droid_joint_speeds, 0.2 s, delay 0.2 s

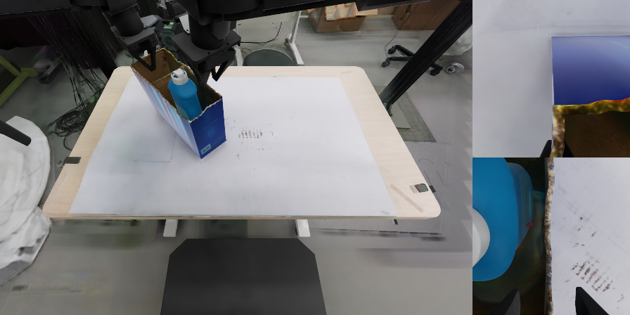R joints -98 5 100 -91 -107 -43 66, 557 84 184, 14 13 -98, 67 -74 0, 33. L joints 95 -36 -111 64 97 -23 -70, 674 253 137, 5 -7 -100, -75 -66 1, 3. Torso joints 160. Base. Camera 219 26 434, 50 0 -87, 0 -100 0

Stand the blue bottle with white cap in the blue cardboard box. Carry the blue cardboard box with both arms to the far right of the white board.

[0.08, 0.00, 0.04, 0.03, 0.03, 0.00, -0.06, 0.72, 0.00, 0.00, 0.00, 0.00, 0.00, 0.00, 0.00, 1.00, 0.000, 0.000, 0.000, 0.00]
